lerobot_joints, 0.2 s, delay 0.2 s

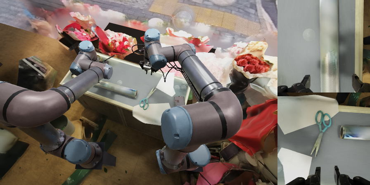R joints 102 -80 99 -108 -90 27, 502 -65 211, 0 0 -100, 26 97 0, 28. L joints 73 -80 113 -123 -91 -88, 516 289 122, 0 0 -100, -95 31 0, 80. Camera -81 -23 1033, 46 3 -89, 2 -100 -2
{"right_j1.pos": 101.6, "right_j2.pos": -80.5, "right_j3.pos": 99.2, "right_j4.pos": -108.2, "right_j5.pos": -89.5, "right_j6.pos": 27.4, "right_grip.pos": 32, "left_j1.pos": 73.3, "left_j2.pos": -80.5, "left_j3.pos": 113.3, "left_j4.pos": -122.7, "left_j5.pos": -90.6, "left_j6.pos": -88.0, "left_grip.pos": 91}

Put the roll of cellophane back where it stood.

{"right_j1.pos": 101.6, "right_j2.pos": -80.5, "right_j3.pos": 99.2, "right_j4.pos": -108.2, "right_j5.pos": -89.5, "right_j6.pos": 27.4, "right_grip.pos": 32, "left_j1.pos": 73.3, "left_j2.pos": -84.5, "left_j3.pos": 108.8, "left_j4.pos": -114.4, "left_j5.pos": -90.6, "left_j6.pos": -88.0, "left_grip.pos": 92}
